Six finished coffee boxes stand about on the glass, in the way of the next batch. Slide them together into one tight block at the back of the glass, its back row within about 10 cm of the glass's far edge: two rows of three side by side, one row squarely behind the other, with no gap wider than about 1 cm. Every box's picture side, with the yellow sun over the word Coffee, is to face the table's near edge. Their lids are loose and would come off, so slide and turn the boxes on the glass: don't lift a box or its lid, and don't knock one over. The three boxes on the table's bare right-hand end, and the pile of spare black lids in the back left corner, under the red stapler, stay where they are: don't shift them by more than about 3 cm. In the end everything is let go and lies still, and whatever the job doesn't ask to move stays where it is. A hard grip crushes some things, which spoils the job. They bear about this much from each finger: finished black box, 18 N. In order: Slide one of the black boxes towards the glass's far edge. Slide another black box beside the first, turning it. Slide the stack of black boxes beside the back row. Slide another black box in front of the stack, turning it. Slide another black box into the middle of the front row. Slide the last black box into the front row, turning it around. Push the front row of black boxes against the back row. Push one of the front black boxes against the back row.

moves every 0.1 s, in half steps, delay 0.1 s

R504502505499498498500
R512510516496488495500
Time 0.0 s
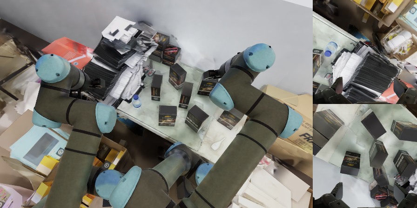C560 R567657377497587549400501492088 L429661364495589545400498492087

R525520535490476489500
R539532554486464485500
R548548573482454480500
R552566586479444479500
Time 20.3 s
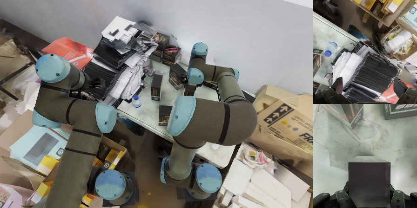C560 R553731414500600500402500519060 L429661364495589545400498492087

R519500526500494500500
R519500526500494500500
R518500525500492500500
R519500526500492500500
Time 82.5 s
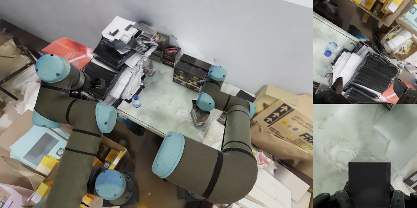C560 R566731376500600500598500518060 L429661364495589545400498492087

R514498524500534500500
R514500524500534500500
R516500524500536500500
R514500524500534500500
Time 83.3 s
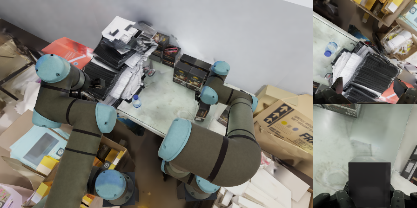C560 R571731384500600499597500474060 L429661364495589545400498492087

R514500524500534500500
R516498524500534500500
R514498524502534499500
R516498524502536499500
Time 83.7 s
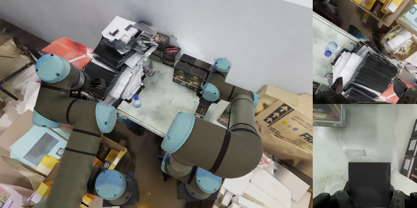C560 R573731388500600499589500454060 L429661364495589545400498492087

R514500524500534500500
R516500524500534500500
R514500524500534500500
R515498522500536500500
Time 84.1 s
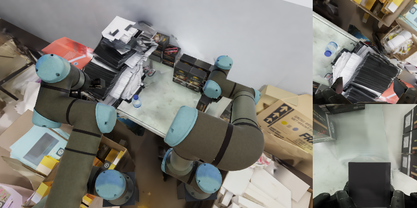C560 R576731392500600500576500436060 L429661364495589545400498492087

R514498524500536500500
R515500522500534500500
R513500523500534500500
R515500522500534500500
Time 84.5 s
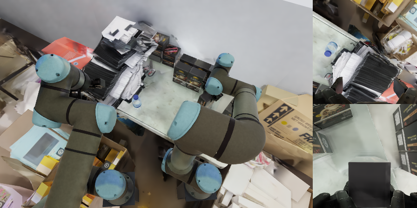C560 R578731396500600500560500420060 L429661364495589545400498492087

R513500523500536500500
R516500524500534500500
R514498524500534500500
R516498524500534500500
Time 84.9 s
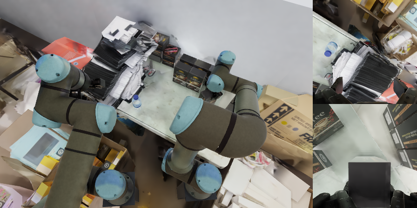C560 R581731400500600499541500409060 L429661364495589545400498492087

R513500523500536500500
R515500522500536500500
R513500523500534500500
R515500522500534500500
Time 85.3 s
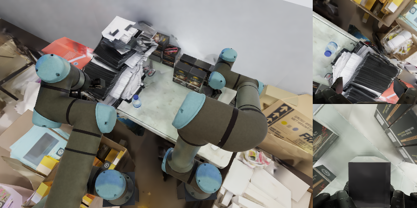C560 R583731404500600499520500402060 L429661364495589545400498492087

R513500523500534500500
R514500524500536500500
R514498524500534500500
R514500524500534500500
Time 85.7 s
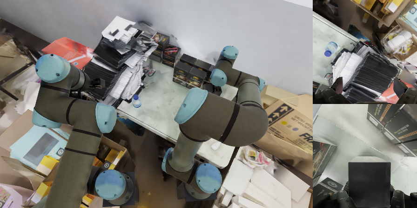C560 R585731408500600500501500400060 L429661364495589545400498492087

R514500524500534500500
R513500527500536500500
R513498527500534500500
R509500518500522500500
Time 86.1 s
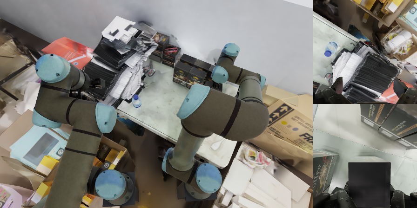C560 R588731413500600500477500403060 L429661364495589545400498492087

R506500517500518500500
R504500518500518500500
R505500520500520500500
R504500518500516500500
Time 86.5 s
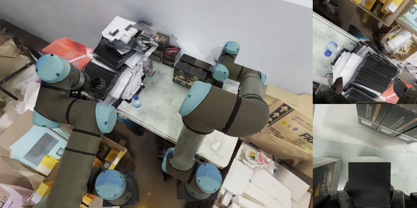C560 R589731416500600500464500407060 L429661364495589545400498492087

R503500516500512500500
R501500517500512500500
R501500515500510500500
R500500513500508500500
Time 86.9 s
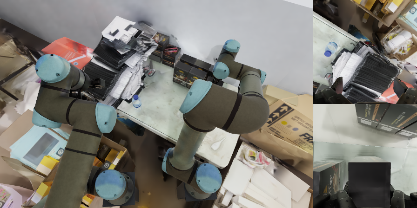C560 R590731419500600500456500410060 L429661364495589545400498492087

R500500513
R499500512500504500500
R499500512
R498498510
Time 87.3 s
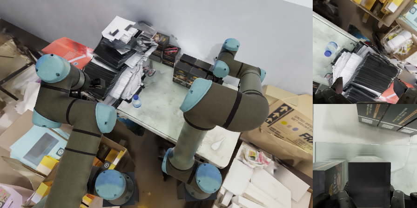C560 R590731421500600500453500412060 L429661364495589545400498492087

R498500510500502500500
R499500507
R498500505
R498498505
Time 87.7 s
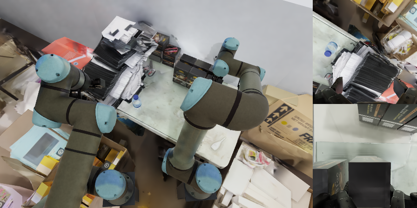C560 R590731423500600500452500412060 L429661364495589545400498492087

R497500508
R499500507
R499500507
R498500505
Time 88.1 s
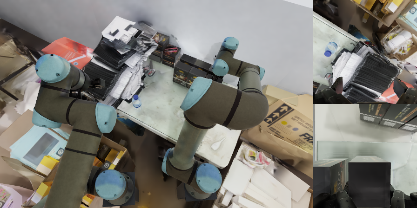C560 R589731424500600500452500412060 L429661364495589545400498492087

R496500506500502500500
R496500506
R499500507
R499500507
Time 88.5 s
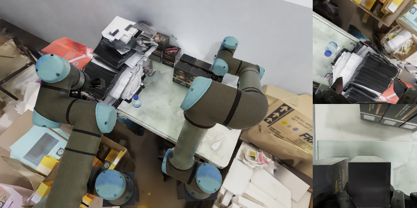C560 R589731425500600500451500413060 L429661364495589545400498492087

R498500505
R497500504
hold
hold
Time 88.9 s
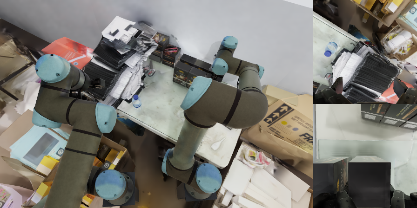C560 R589731425500600500451500413060 L429661364495589545400498492087

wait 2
R500498500500500500510
R499498498500500500510
R499490498500500500510
R499484498
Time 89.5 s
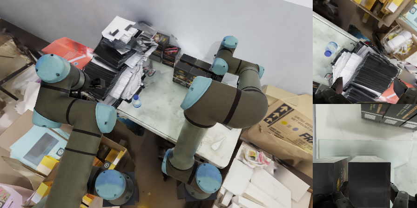C560 R589731425499600500451499413070 L429661364495589545400498492087

R499462498
R500446500
R500430500
R500428500
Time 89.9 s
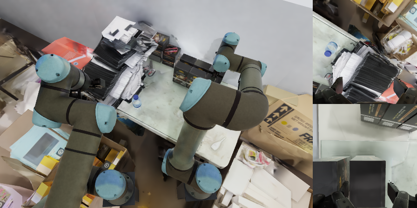C560 R589726425499600499451499413070 L429661364495589545400498492087

R500452500
R500478500
hold
hold
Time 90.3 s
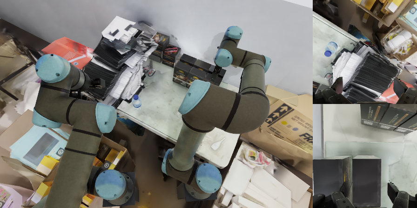C560 R589717425499600500451499413070 L429661364495589545400498492087

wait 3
R498500501502502499500
R498502501501506497500
R496502500503512496500
R494504501505518496500
R489506501509524496500
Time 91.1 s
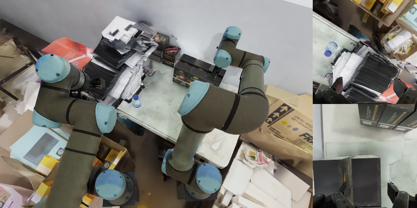C560 R588717425501600501447502415070 L429661364495589545400498492087

R487508502511530495500
R485508501513534494500
R484506499514540493500
R481506498517542494500
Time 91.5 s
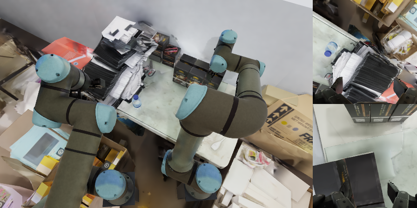C560 R586718425505600508432509427070 L429661364495589545400498492087

R480506496520546495500
R478506495521548497500
R477504493523550498500
R476502491524550500500
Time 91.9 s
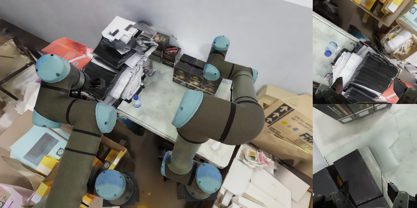C560 R582719425512598517414519452070 L429661364495589545400498492087

R475502490525552501500
R474500488526552503500
R473500486529550506500
R474498483529548506500
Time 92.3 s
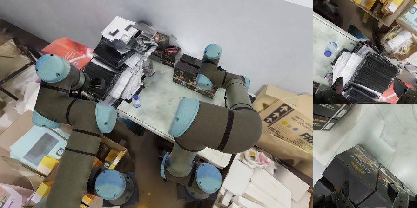C560 R578720423518595527404523482070 L429661364495589545400498492087

R475496481528548509500
R475496481527546509500
R477496480528542511500
R480496481528538511500
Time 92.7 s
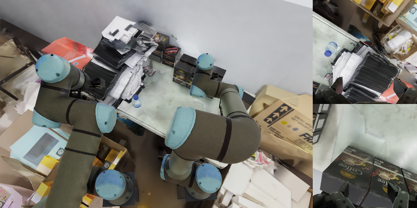C560 R573719420523590537403519516070 L429661364495589545400498492087

R482494482525534510500
R483494484522530509500
R486494485518524509500
R489496485515520508500
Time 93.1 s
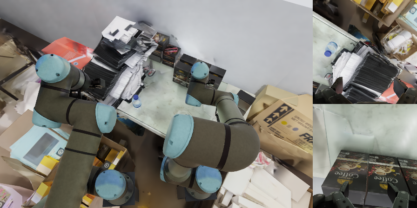C560 R569718417527585546408508539070 L429661364495589545400498492087

R492498488512514506500
R495500494506508504500
hold
hold
